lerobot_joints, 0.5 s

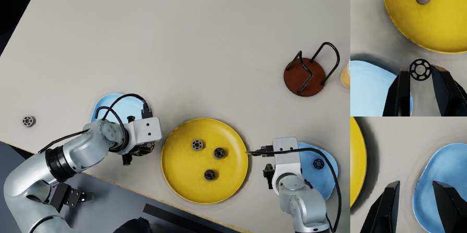R joints -53 -51 31 1 72 76 -16, 344 -146 55, 47 17 -86, 47 -88 9, 35. L joints -36 58 -24 -24 -28 68 -42, 269 140 61, 28 -43 -86, -83 -56 1, 23. Camera 89 -7 1017, 27 12 -96, 41 -91 0
{"right_j1.pos": -52.8, "right_j2.pos": -51.3, "right_j3.pos": 31.4, "right_j4.pos": 0.8, "right_j5.pos": 72.1, "right_j6.pos": 76.0, "right_j7.pos": -16.5, "right_grip.pos": 43, "left_j1.pos": -35.8, "left_j2.pos": 58.4, "left_j3.pos": -24.3, "left_j4.pos": -24.1, "left_j5.pos": -28.0, "left_j6.pos": 68.5, "left_j7.pos": -41.6, "left_grip.pos": 28}

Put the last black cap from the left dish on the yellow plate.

{"right_j1.pos": -48.5, "right_j2.pos": -43.0, "right_j3.pos": 14.9, "right_j4.pos": 19.1, "right_j5.pos": 77.8, "right_j6.pos": 65.2, "right_j7.pos": -41.7, "right_grip.pos": 44, "left_j1.pos": -44.0, "left_j2.pos": 44.6, "left_j3.pos": -33.3, "left_j4.pos": -27.5, "left_j5.pos": -27.5, "left_j6.pos": 79.6, "left_j7.pos": -34.3, "left_grip.pos": 19}
